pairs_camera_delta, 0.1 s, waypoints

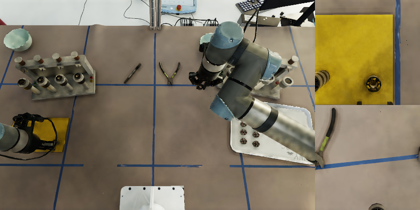R 190 -81 751, 0 36 93, 99 11 -4, 25. L -462 180 730, 0 36 93, 100 1 0, 39. Camera 802, 0 -35 -93

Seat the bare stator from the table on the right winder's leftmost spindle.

R: position x=+100 y=-61 z=-20 rotation rx=-0.2 ry=-0.1 rz=+0.2 grip=-25 | L: position x=+0 y=+0 z=-1 rotation rx=-0.1 ry=+0.1 rz=+0.1 grip=+1
